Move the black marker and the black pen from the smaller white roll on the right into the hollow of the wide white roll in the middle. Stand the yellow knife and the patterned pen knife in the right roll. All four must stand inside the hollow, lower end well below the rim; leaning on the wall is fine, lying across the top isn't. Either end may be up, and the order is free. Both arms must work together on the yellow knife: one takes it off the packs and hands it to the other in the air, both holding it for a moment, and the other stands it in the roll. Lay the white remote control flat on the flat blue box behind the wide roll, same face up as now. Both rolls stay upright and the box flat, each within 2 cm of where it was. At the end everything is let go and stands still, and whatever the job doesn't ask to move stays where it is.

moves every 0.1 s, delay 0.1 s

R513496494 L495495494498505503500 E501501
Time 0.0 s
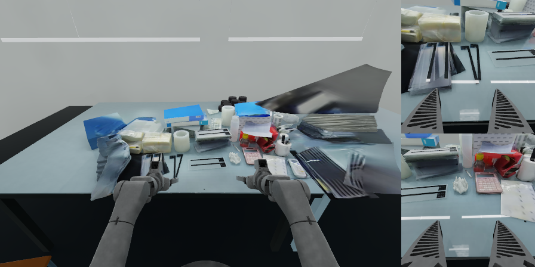C530 R565660413500565576600501500119e552603263 L453663409505567574600497497119e437603264 E500530

R526491487499501500500 L490490489496509507500
R520495489 L489491493498506506500
R517495489499500500492 L488490494498507506490
R524492485499500500492 L489489489496510507490
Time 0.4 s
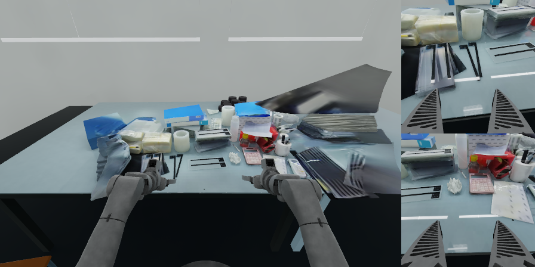C530 R572657410501565576600501499116e555604262 L451660406507570571599503487116e430601265 E500530

R519496488 L488491493497506505500
R518496488499501500496 L488491493498506506496
R525493485 L489489489496510507500
R518495489 L489490493498507505500
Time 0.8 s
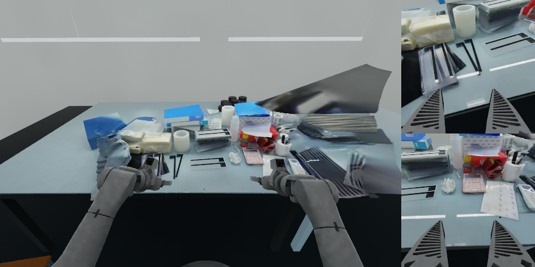C530 R581654405502565576600500498107e560605260 L448657402510574566596510475105e421597266 E500530

R518495488499500500495 L487489494498507506495
R524492485499501501495 L490489489496510507495
R518495489 L489490494498506505500
R516495489 L488490493498506506495
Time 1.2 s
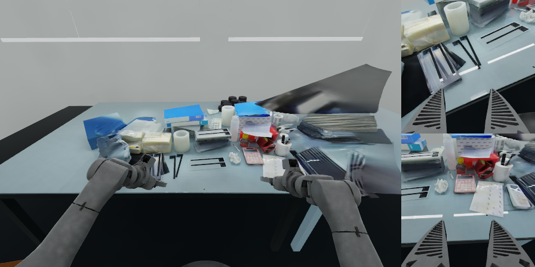C530 R590651401503566575600500496101e565605257 L443653398511578562592516464099e411591269 E500530

R525492485499500500500 L490489488496510507495
R519495489 L490490493497507505500
R517495489498500500491 L488489494498506506494
R524492485498501501491 L490489489496510507494
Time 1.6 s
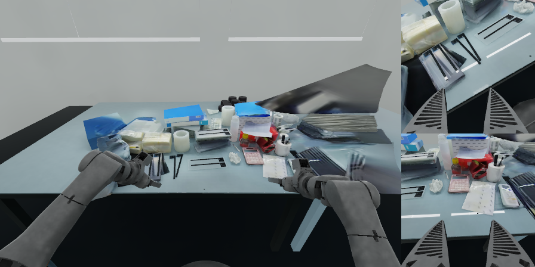C530 R598648397503566575600500496098e569605256 L440650394511581558586521454092e402584271 E500530

R518494489 L490491493498507505500
R516495489 L486489494498506506495
R524492485 L489488489496510507495
R519495489 L490489494498506505500
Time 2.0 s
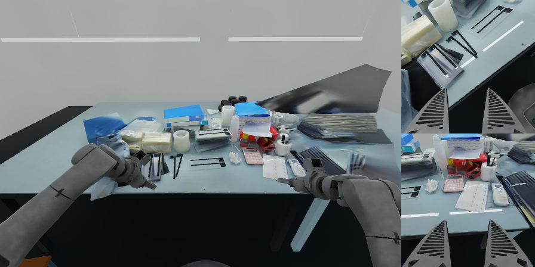C530 R607644392503567574600501495091e574604255 L437647390511585552578525443084e395575273 E500530

R517495489499500499492 L489488496498506505495
R524492485499501500492 L490488490496510507495
R517495489 L489487496499507505500
R516495489499500500496e518496494 L489487495499507505495
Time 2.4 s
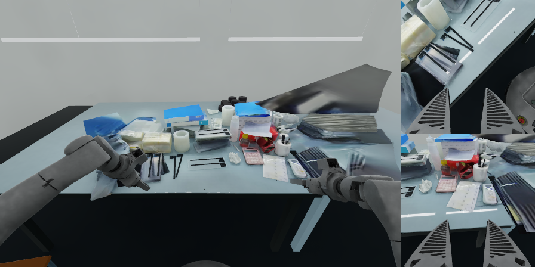C530 R617641388505567574600500493083e580603252 L432643386509588547569529434077e389564275 E500530

R524491485499500500495e524494493 L490488488496510507495
R522495488 L492489494498507505500
R516496489 L490486497499507505495
R523492486498500501500 L490487490497510507495
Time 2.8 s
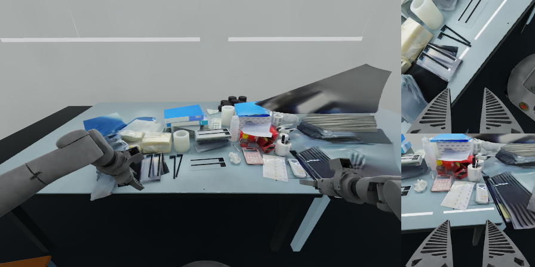C530 R624638383506568573600499493078e586602250 L429640382507590543560530426071e385555275 E500530

R518495489 L490488496498507505500
R518496489499501500491 L489487497499507505495
R525493485499501500491 L488487491497510507495
R518496489e516493492 L491489495498507505500
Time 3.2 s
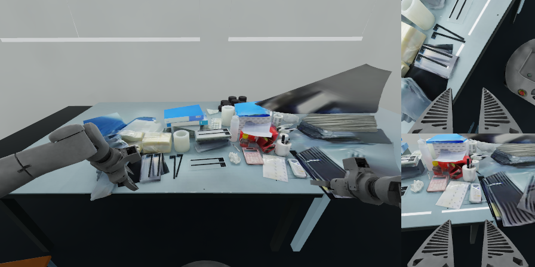C530 R633635379506569572600500492070e592600249 L425637378505593537548531418063e383547275 E500530

R517496489499500500496e518491492 L490486497499507505495
R527492485 L489488490497510507495
R519495490 L491489495498507506500
R518496490499501500500 L491487495498507506494
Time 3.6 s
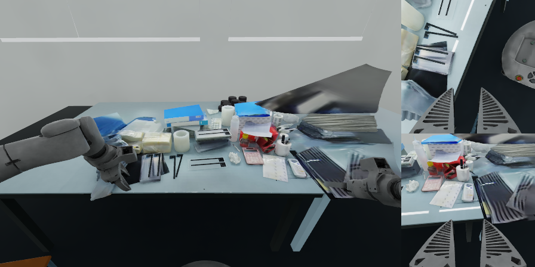C530 R642632374507569572600499491064e599596245 L421633374501594533536531412056e381539275 E500530

R525491487 L490486490497510507494
R518495490 L492489495499507504500
R515496491499500500491 L493491496498506504495
R517494490499500501491e517487492 L492491493497507505495
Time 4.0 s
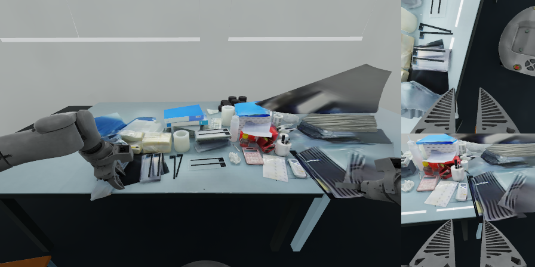C530 R650629370508570571599499490061e603594243 L418629371498595530524530408049e380534274 E500530

R519493490e518487491 L492489494498507505500
R513497493 L495493496499504503500
R508498495499500499496 L497495497499504502495
R509497495 L496496496499505503495
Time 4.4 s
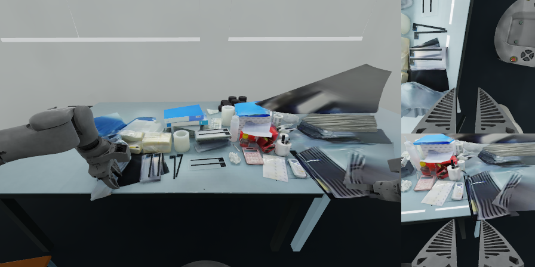C530 R656627367508570571599499489053e608590241 L415626369495596527516528405044e380531273 E500530

R510497495 L496496496499504503500
R508498496 L497496496499503502500e500491501
R506498497e509492493 L498497497499503502500e500491501
R505498497e509491493 L498492502
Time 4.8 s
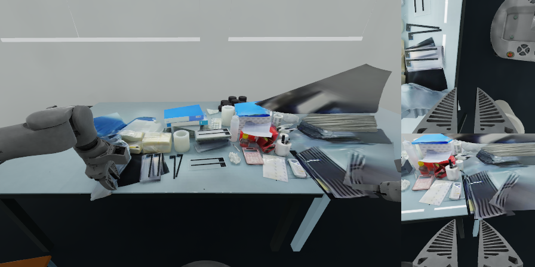C530 R659626365508571570599499489050e610588240 L413626366493596525510526404040e380529273 E500530

R507499496 L498494501500502501500
R506499497 L498497499499502502500
R505498498 L498498499
R503498498 L500498499499502501500
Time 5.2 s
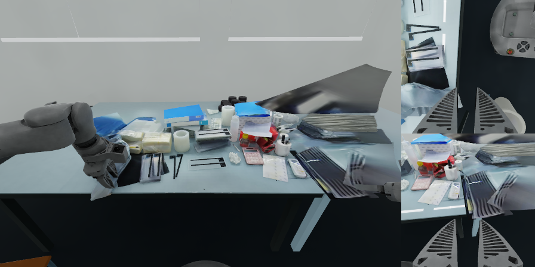C530 R662625364509571570599499489050e612586238 L412624366491596525508526404040e380528273 E500530

R501499499
Re504495497
Re504496497
R503500499
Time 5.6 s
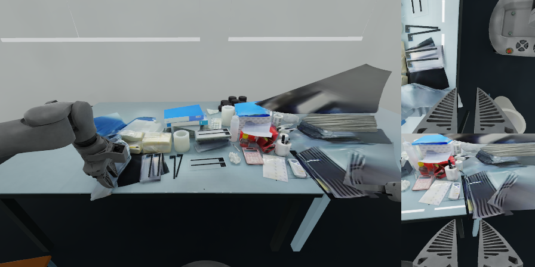C530 R662625364508571570599499490050e613585237 L412623366491596525506525403040e380527273 E500530

hold
B505501499
B510502499
B515503499
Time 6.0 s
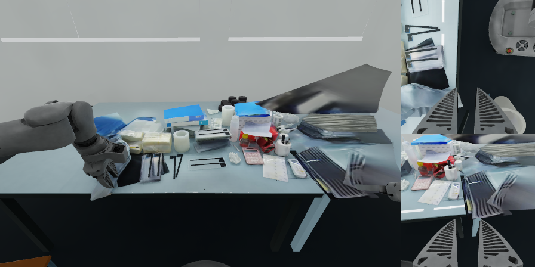C530 R662625364508571570599499490050e613585238 L412623366491596525506525403040e380527273 E500530

B519504499
B521504500
B521505500
B521505499
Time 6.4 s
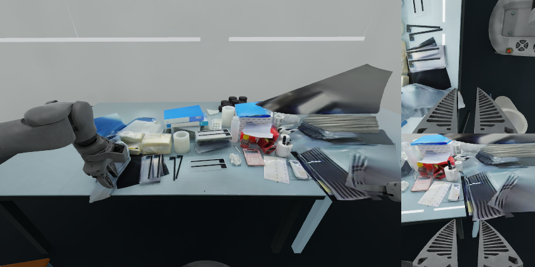C529 R664617366508571570599499490050e615577239 L414616368491596525506525403040e382520275 E500530

B521505499
B521506500
B521506500
B521506500
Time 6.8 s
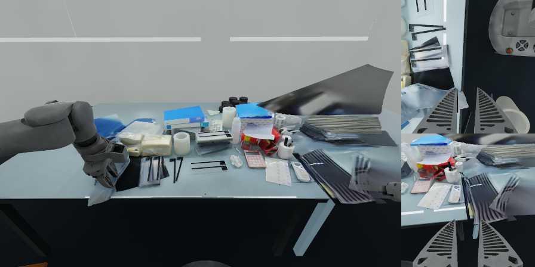C530 R660623366508571570599499489050e611583239 L411621368491596525506525403040e378525275 E500530

B522505499
B522505499
B522505499
B522505499
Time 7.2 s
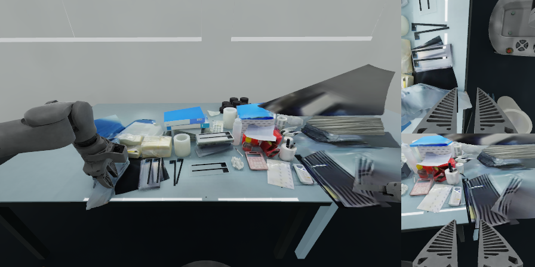C530 R662625368508571570600499490050e615585241 L413623368491596525507525403040e381527275 E500530

B521506499
B521506499
B521506499
B521506500
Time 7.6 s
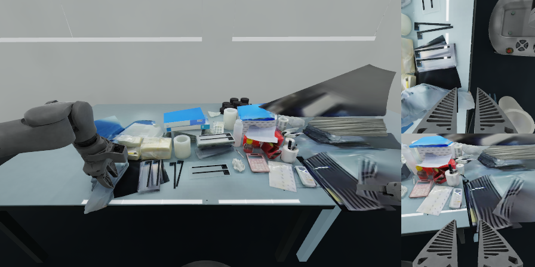C530 R663622363508571570599499489050e614582236 L413621365491596525506525403040e380525272 E500530

B521505499
B521505499
B521505499
B522505499
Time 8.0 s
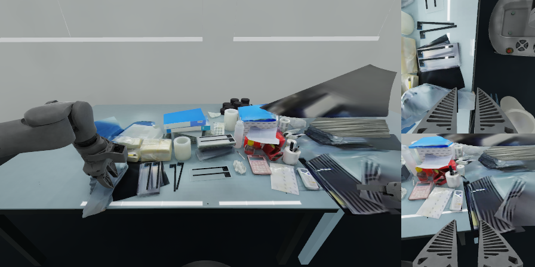C532 R662632363509571570599499489050e613592237 L413631367491596525505525403040e379535274 E500530

B522506500
B522506500
B522506499
B521505499
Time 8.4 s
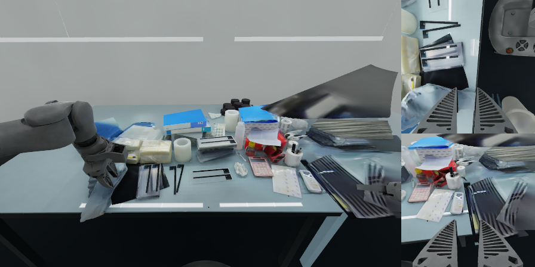C530 R663624365508571570599499489050e614584239 L414623368491596525506525403040e381527275 E500530

B521505499
B521505499
B521505499
B521506499
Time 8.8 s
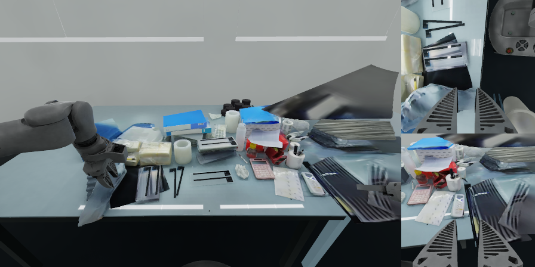C530 R661628367508571570600499490050e613588240 L411627368491596525506525403040e379531275 E500530

B522506499
B522506499
B522506499
B522505500
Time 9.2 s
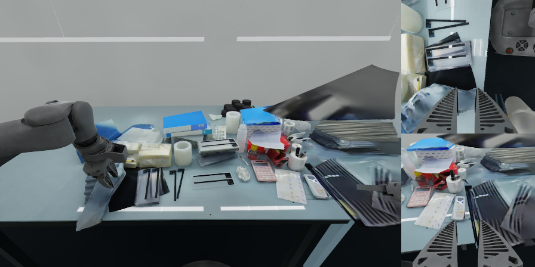C530 R663624366508571570599499489050e614584239 L414622368491596525506525403040e381526275 E500530

B521505499
B521505499
B521505499
B521506499
